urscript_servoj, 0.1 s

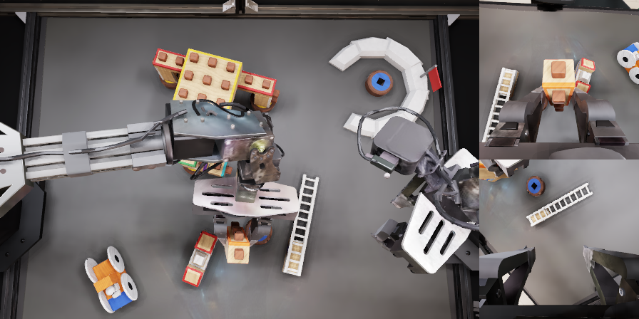R joints -3 -26 29 5 72 39, -8 -199 231, -8 29 -95, 73 -64 -26, 55. L joints 11 33 -16 -32 88 -76, -40 4 131, -56 11 -82, 6 99 10, 31. Camera 3 0 712, 14 0 -99, 0 -100 0
servoj([-0.0552, -0.4477, 0.5021, 0.0815, 1.2513, 0.6728]) # right
rq_move(5) # right
servoj([0.1882, 0.5715, -0.2868, -0.5563, 1.5370, -1.3197]) # left
rq_move(114) # left

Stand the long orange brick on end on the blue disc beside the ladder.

rq_move(0) # right
servoj([0.2515, 0.6640, -0.3387, -0.7139, 1.4763, -1.2378]) # left
rq_move(255) # left
